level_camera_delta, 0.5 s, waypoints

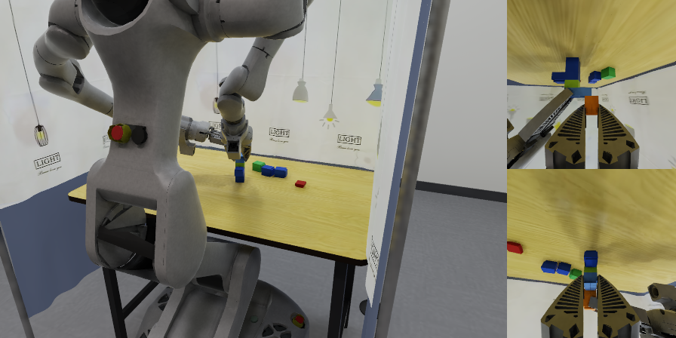R -49 433 1177, 4 76 65, -100 0 6, 32. L -57 399 1237, 96 26 -5, 5 0 100, 28. Camera 529, 0 38 93, 100 0 0

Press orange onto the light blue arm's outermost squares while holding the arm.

R500500497499500500515 L498499500500500500517
